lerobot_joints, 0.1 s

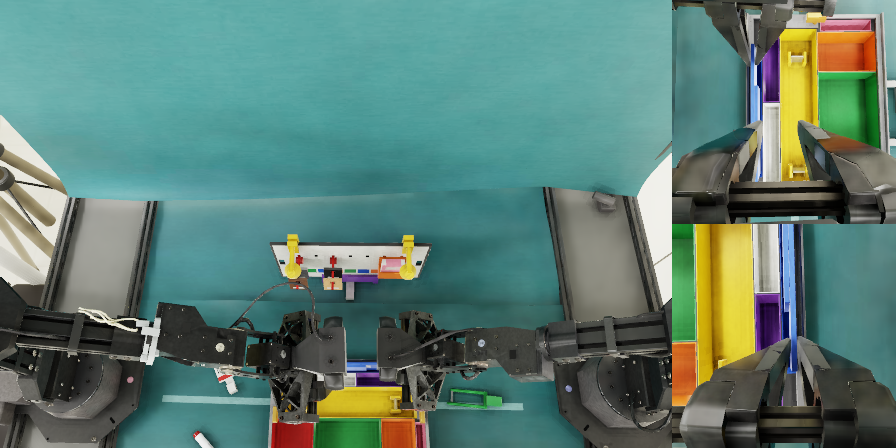R joints -4 0 42 3 13 -7, 30 -68 87, 4 56 -82, 100 -1 4, 3. L joints -1 -3 25 2 32 -2, -3 22 181, 1 -58 -81, -100 -1 0, 26. Camera -147 -4 1031, 42 3 -91, 2 -100 -2
{"right_j1.pos": -3.6, "right_j2.pos": 0.2, "right_j3.pos": 42.3, "right_j4.pos": 3.5, "right_j5.pos": 13.2, "right_j6.pos": -7.3, "right_grip.pos": 5, "left_j1.pos": -0.7, "left_j2.pos": -2.6, "left_j3.pos": 24.7, "left_j4.pos": 1.6, "left_j5.pos": 32.4, "left_j6.pos": -2.5, "left_grip.pos": 42}

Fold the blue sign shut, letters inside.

{"right_j1.pos": -3.6, "right_j2.pos": 1.2, "right_j3.pos": 43.0, "right_j4.pos": 3.8, "right_j5.pos": 11.5, "right_j6.pos": -7.5, "right_grip.pos": 0, "left_j1.pos": -0.7, "left_j2.pos": -2.6, "left_j3.pos": 24.7, "left_j4.pos": 1.6, "left_j5.pos": 32.4, "left_j6.pos": -2.5, "left_grip.pos": 43}
